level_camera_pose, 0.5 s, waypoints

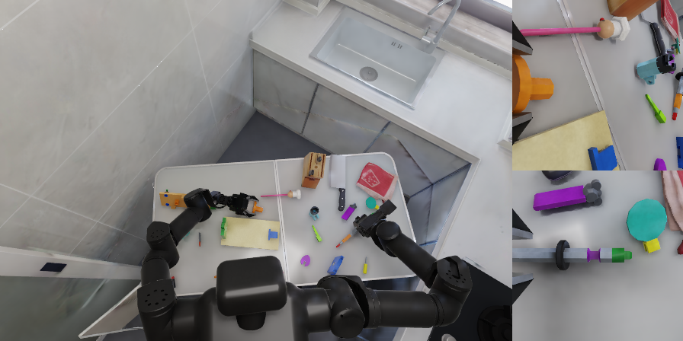R 455 1294 220, 11 99 8, 63 -1 -78, 34. L -12 1349 326, 77 64 -4, -22 20 -95, 56. Camera 1373, 0 93 35, 100 0 0
R614824305511599508563499422034 L497837332577564496478520405056

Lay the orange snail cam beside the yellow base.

R614827305511599507563499422034 L497838332577564496478520405068
